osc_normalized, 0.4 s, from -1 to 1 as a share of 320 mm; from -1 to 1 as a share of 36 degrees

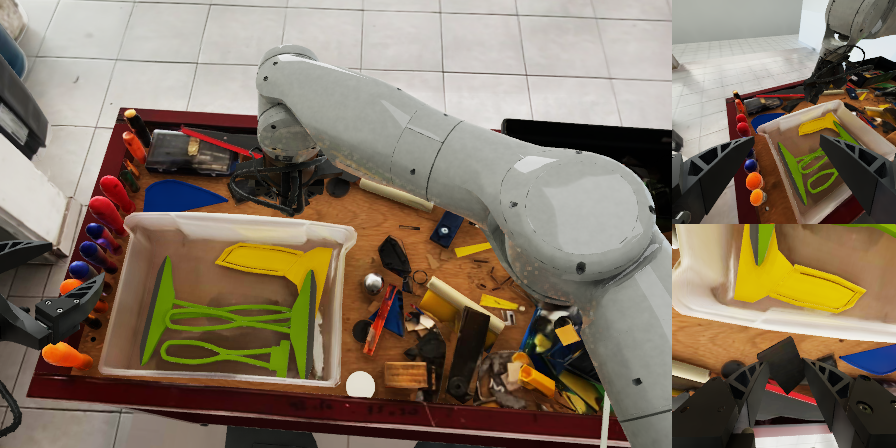R 458 186 65, 6 11 -99, -16 98 10, 38. L 257 399 222, 72 -35 -60, -41 -91 3, 90. Camera 87 79 745, 42 4 -90, 8 -100 0

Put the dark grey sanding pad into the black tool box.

[0.007, -0.026, 0.067, 0.000, 0.000, 0.000, 0.32, 0.000, 0.000, 0.000, 0.000, 0.000, 0.000, -1.00]
